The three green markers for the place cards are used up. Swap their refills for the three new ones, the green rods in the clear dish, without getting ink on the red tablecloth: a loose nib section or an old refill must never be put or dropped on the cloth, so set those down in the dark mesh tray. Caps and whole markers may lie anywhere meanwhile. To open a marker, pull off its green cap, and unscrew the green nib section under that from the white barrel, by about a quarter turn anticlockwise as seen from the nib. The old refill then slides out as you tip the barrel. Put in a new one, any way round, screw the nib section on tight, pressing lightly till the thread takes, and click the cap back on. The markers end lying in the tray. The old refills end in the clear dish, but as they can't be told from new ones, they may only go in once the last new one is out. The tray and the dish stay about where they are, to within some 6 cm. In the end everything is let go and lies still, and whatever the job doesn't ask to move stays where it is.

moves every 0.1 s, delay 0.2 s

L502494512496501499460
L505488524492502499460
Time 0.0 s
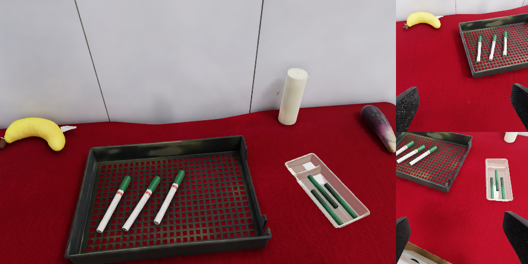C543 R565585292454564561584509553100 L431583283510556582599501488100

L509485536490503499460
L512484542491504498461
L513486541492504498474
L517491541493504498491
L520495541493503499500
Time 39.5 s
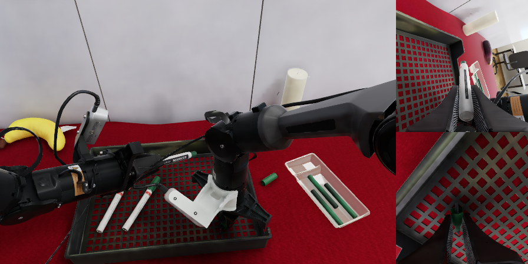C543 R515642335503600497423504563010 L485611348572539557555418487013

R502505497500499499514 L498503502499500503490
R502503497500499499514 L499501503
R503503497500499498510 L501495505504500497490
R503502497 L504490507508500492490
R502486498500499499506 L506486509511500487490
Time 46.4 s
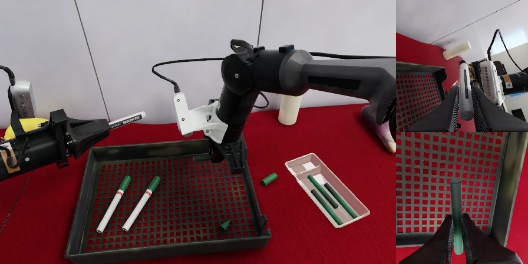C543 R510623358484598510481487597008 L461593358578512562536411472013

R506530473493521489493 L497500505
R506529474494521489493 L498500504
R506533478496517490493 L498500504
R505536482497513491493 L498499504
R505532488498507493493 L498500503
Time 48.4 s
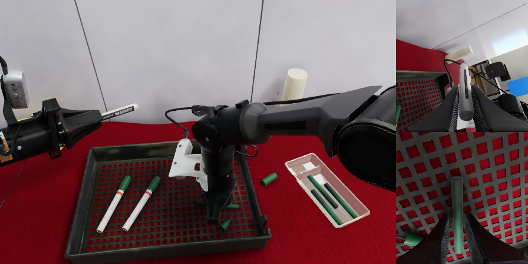C543 R512643345504600502515497599017 L459592360577513562537411473013

R500470501501501501500
R510461501502506503500
R517457503503510505500
R520464503503512506500
R531477502501515504500
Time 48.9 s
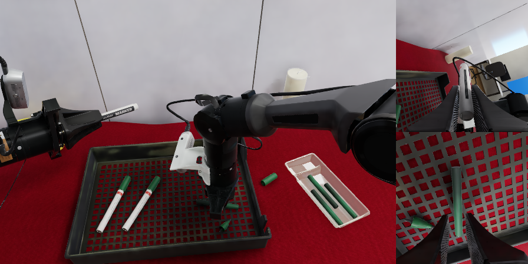C543 R513636345503600503517496598017 L459592360577513562537411473013

R538486502500517503500
R537491501499516502500
R537493503499517503500
R538494504500518504500
R532495504500516504500
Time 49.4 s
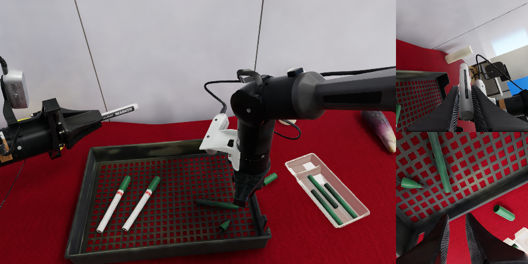C543 R527628344503600503536496593017 L459592360577513562537411473013

R533495504500517503500
R536496504500519503500
R529496503501516503500
R532497504501517503500
R536497504501519503500
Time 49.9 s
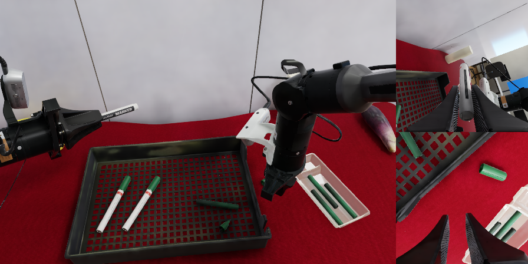C543 R544628344502600500558498582017 L459592360577513562537411473013

R527497503501515503500
R530498504501517503500
R533498504502519503500
R525498503502516503500
R524501504501515503500
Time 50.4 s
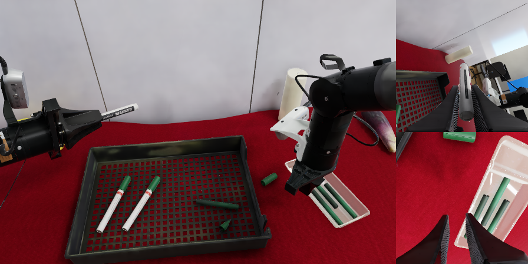C543 R557628344501600500574499567017 L459592360577513562537411473013

R522503504501514503500
R521504503500513502500
R518503503500512502500
R512505503500509502500
R508507503500507502500
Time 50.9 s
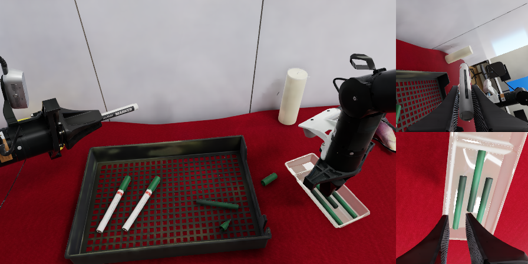C543 R566629344500600499584501554017 L459592360577513562537411473013

R505509502499506501500
R504510502499506501500
R504509502498506501500
R504509502499505501500
R504508503499505501500
